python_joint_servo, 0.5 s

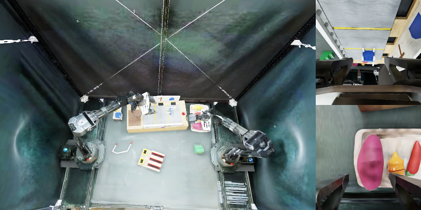R joints -54 -10 40 1 59 -53, 210 -315 82, 0 -1 -100, 100 -2 0, 65. L joints 43 13 2 -30 48 -129, 287 23 179, 3 -61 -79, 100 9 -3, 62. Camera -198 29 1249, 43 -2 -90, 2 -100 3
right.servo_j([-0.950, -0.167, 0.698, 0.022, 1.036, -0.926])
right.gripper.move(0.065)
left.servo_j([0.745, 0.227, 0.027, -0.530, 0.838, -2.253])
left.gripper.move(0.062)

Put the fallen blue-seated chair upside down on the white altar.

left.servo_j([0.666, 0.353, -0.205, -0.436, 0.885, -2.403])
left.gripper.move(0.063)
